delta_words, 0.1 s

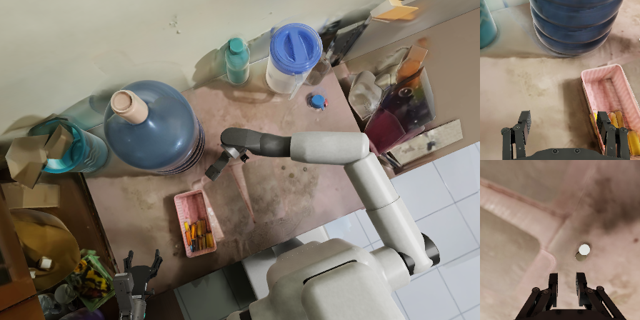R -14 1165 151, 1 100 0, -75 1 66, 20. L -296 971 -177, -4 59 81, 100 1 4, 72. Camera 1226, -1 99 11, 100 1 0

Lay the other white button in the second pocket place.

R left 27 up 2 away 8 cw 5 close 1
